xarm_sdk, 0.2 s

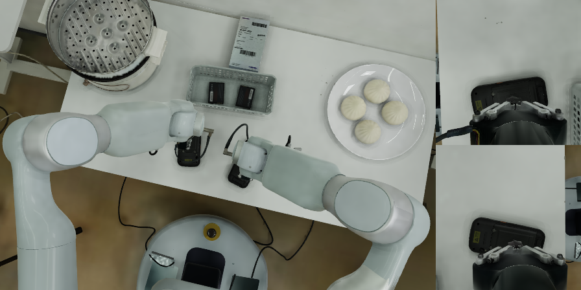R 417 -65 33, 0 0 -100, -100 9 0, 0. L 463 131 33, -1 1 -100, 100 1 -1, 0. Camera 317 -4 1233, 12 3 -99, 22 -98 -1
right.set_servo_cartesian([417.4, -64.8, 32.8, 179.9, 0.1, -95.2])
right.set_gripper_position(0)
left.set_servo_cartesian([462.7, 131.3, 33.1, -179.4, -0.4, 90.6])
left.set_gripper_position(0)

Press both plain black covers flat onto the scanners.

right.set_servo_cartesian([423.5, -65.6, 38.5, 180.1, 0.1, -95.2])
left.set_servo_cartesian([463.6, 124.9, 38.6, -179.8, 0.0, 90.5])
